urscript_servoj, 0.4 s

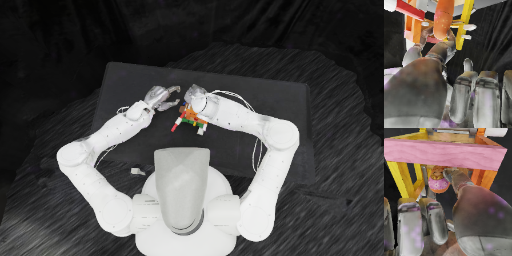R joints 98 -27 -19 91 -104 28 -16, 513 -36 196, 22 -26 -94, -84 -54 -5, 28, tips -44 -78 198, -44 -116 199, -24 -78 98, -3 -82 92, 18 -87 80. L joints 78 -50 -13 92 -80 -29 5, 532 57 231, 32 -73 -60, 87 -3 50, 32, tips -46 73 197, -45 112 197, -25 75 101, -5 78 96, 15 80 86. Camera 42 -27 1288, 30 1 -96, 2 -100 -1
servoj([1.7055, -0.4642, -0.3354, 1.5854, -1.8106, 0.4814, -0.2715]) # right
rq_move(181) # right
set_thumb([-0.044, -0.078, 0.198]) # right
set_index([-0.044, -0.116, 0.199]) # right
set_middle([-0.024, -0.078, 0.098]) # right
set_ring([-0.003, -0.082, 0.092]) # right
set_little([0.018, -0.087, 0.080]) # right
servoj([1.3678, -0.8791, -0.2185, 1.5997, -1.4031, -0.5141, 0.0887]) # left
rq_move(170) # left
set_thumb([-0.046, 0.073, 0.197]) # left
set_index([-0.045, 0.112, 0.197]) # left
set_middle([-0.025, 0.075, 0.101]) # left
set_ring([-0.005, 0.078, 0.096]) # left
set_little([0.015, 0.080, 0.086]) # left

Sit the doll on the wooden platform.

servoj([1.6981, -0.4524, -0.3390, 1.5639, -1.8056, 0.4851, -0.2557]) # right
rq_move(255) # right
rq_move(166) # left
set_little([0.015, 0.081, 0.086]) # left
